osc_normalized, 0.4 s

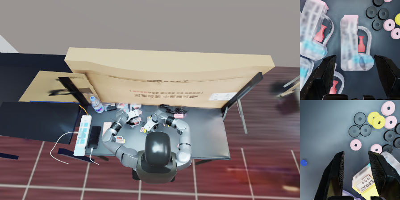R 254 25 50, -21 15 -97, 64 77 -2, 32. L 298 174 51, 11 -36 -93, -92 -39 4, 53. Camera -86 41 1152, 46 1 -89, 5 -100 1

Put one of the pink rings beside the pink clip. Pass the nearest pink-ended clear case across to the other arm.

[0.002, -0.001, -0.050, 0.000, 0.000, 0.000, 0.25, 0.010, -0.012, -0.027, 0.005, 0.000, 0.003, -0.28]
